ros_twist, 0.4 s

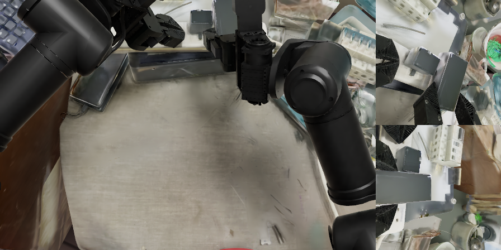R 609 -153 150, 71 4 -70, 9 -99 5, 50. L 618 -54 121, 31 -59 -75, -90 -45 -2, 0. Camera 148 -1 933, 31 -8 -95, -3 -100 7

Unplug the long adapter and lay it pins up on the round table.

right_twist: {linear: {x: 0.000, y: 0.000, z: 0.001}, angular: {x: 0.00, y: 0.01, z: 0.00}}
right_gripper: {position: 0.010}
left_twist: {linear: {x: 0.000, y: 0.000, z: 0.000}, angular: {x: 0.00, y: 0.00, z: 0.00}}
left_gripper: {position: 0.000}
